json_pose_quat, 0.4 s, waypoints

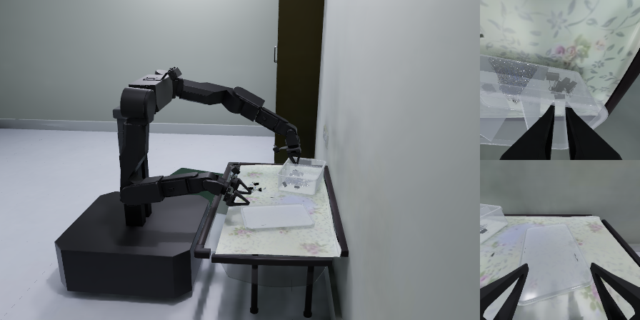R 438 -217 105, 93 1 -37, 2 -100 1, 99. L 633 298 68, 19 -4 -98, 5 100 -3, 17. Camera 598 -1754 828, -12 93 -34, 99 12 0
{"right": {"position": [0.438, -0.217, 0.105], "rotation": [0.002, -0.828, -0.010, -0.561], "gripper": 0.099}, "left": {"position": [0.633, 0.298, 0.068], "rotation": [0.095, 0.023, 0.995, -0.016], "gripper": 0.017}}

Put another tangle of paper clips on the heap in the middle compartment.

{"right": {"position": [0.437, -0.217, 0.102]}, "left": {"position": [0.604, 0.289, 0.122], "rotation": [0.056, -0.058, 0.997, -0.008], "gripper": 0.016}}
